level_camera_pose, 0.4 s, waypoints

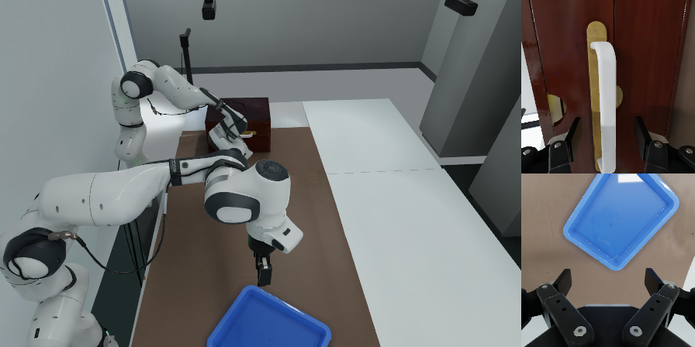R -4 769 510, -8 100 -2, 12 -1 -99, 88. L -127 975 1452, -5 35 93, 0 94 -35, 60. Camera 1111, 0 65 76, 100 0 0
R499692378492600498512499401088 L468744613495535593500594465060

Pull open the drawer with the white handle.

L469744614497534594501594466060
